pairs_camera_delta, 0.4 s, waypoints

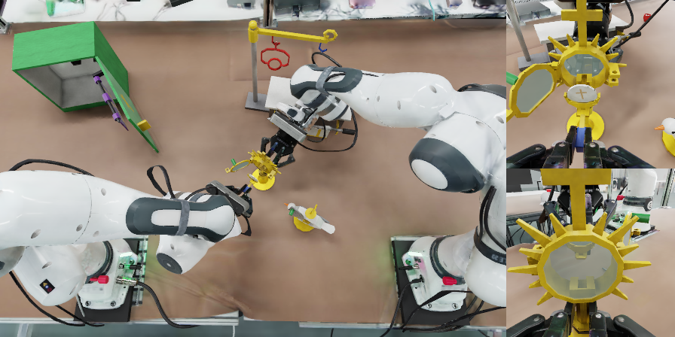R 37 -1 990, -58 80 13, -77 -59 23, 16. L -22 69 941, 47 -42 78, 81 54 -20, 10. Camera 1051, -2 -32 -95

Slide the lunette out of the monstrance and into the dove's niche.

R: position x=+6 y=-7 z=-2 rotation rx=+0.3 ry=+0.4 rz=+0.8 grip=+15 | L: position x=+1 y=+0 z=+1 rotation rx=-0.1 ry=+0.1 rz=+0.4 grip=-10
